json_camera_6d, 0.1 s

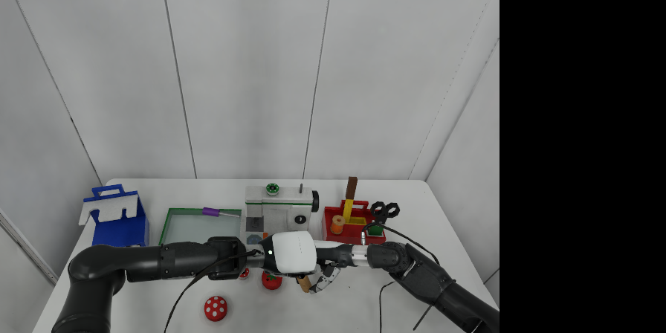R 144 305 793, -62 75 -23, -68 -36 64, 25, tips -59 130 173, -54 178 166, -41 122 106, -59 127 97, -85 124 93. L 123 258 751, 24 52 82, 97 -17 -17, 16, tips -6 134 183, -6 170 179, 5 124 115, 24 130 113, 45 130 116. Camera 828, -1 -74 -67
{"right": {"position": [0.144, 0.305, 0.793], "rotation": [-0.399, -0.549, -0.734, -0.678, -0.362, 0.640], "gripper": 0.025, "thumb": [-0.059, 0.130, 0.173], "index": [-0.054, 0.178, 0.166], "middle": [-0.041, 0.122, 0.106], "ring": [-0.059, 0.127, 0.097], "little": [-0.085, 0.124, 0.093]}, "left": {"position": [0.123, 0.258, 0.751], "rotation": [-0.053, -0.838, 0.544, 0.969, -0.174, -0.173], "gripper": 0.016, "thumb": [-0.006, 0.134, 0.183], "index": [-0.006, 0.170, 0.179], "middle": [0.005, 0.124, 0.115], "ring": [0.024, 0.130, 0.113], "little": [0.045, 0.130, 0.116]}}

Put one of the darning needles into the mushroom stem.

{"right": {"position": [0.144, 0.305, 0.793], "rotation": [-0.399, -0.549, -0.734, -0.678, -0.362, 0.639], "gripper": 0.000, "thumb": [-0.059, 0.129, 0.173], "index": [-0.054, 0.177, 0.166], "middle": [-0.041, 0.122, 0.106], "ring": [-0.058, 0.127, 0.097], "little": [-0.085, 0.124, 0.093]}, "left": {"position": [0.119, 0.251, 0.747], "rotation": [-0.060, -0.833, 0.550, 0.972, -0.175, -0.159], "gripper": 0.023, "thumb": [-0.006, 0.135, 0.183], "index": [-0.006, 0.170, 0.178], "middle": [0.005, 0.124, 0.115], "ring": [0.024, 0.130, 0.113], "little": [0.045, 0.130, 0.116]}}
